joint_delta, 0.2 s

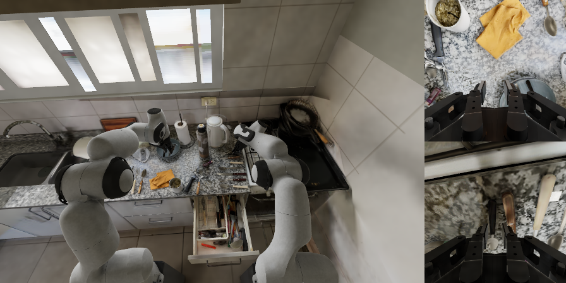R joints 0 55 5 -76 31 129 33, 743 -178 239, 3 47 -88, -100 9 1, 22. L joints 10 22 -15 -105 7 126 147, 637 266 389, 0 0 -100, 34 94 0, 29. Camera -67 -49 1268, 67 3 -75, 1 -100 -3

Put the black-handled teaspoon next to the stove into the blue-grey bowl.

R504523502521506516509500 L500500500500500500500499
